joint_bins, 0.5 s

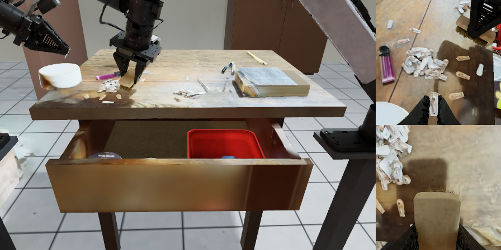R joints 68 136 120 -55 5 82, 216 97 57, 21 26 -94, -23 -92 -31, 31. L joints -2 82 47 -40 52 69, 260 259 112, 13 -79 -59, -98 -18 3, 10. Camera -409 1 279, 87 -7 -50, -6 -100 2

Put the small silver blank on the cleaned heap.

126 156 173 95 120 148 48 121 124 131 125 114 117 13
